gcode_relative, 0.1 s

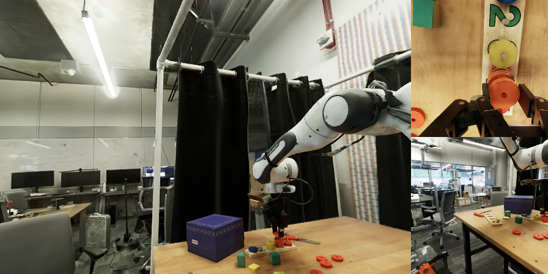R 671 -130 68, 0 1 -100, 99 -14 0, 36. Camera -44 499 369, 91 -40 14, -40 -92 -5

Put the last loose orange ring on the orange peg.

G91 G1 X0.8 Y-0.3 Z-1.9 A0.0 B0.0 C0.0 S0.0
